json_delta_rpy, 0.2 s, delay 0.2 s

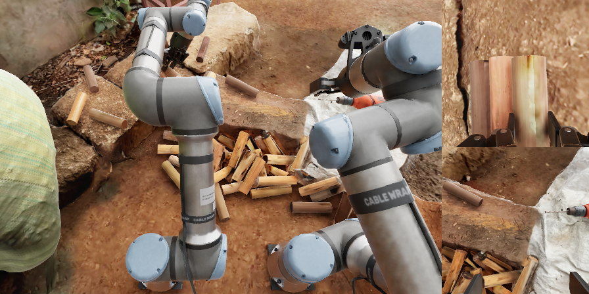R 377 -273 440, 50 -1 -87, 0 -100 1, 88. L 743 246 179, -23 50 -84, 58 -62 -53, 36. Camera -96 20 964, 50 0 -86, 0 -100 0

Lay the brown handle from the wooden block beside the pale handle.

{"left": {"position": {"x": 0.0, "y": -0.1, "z": -0.4}, "grip": 0.58}}
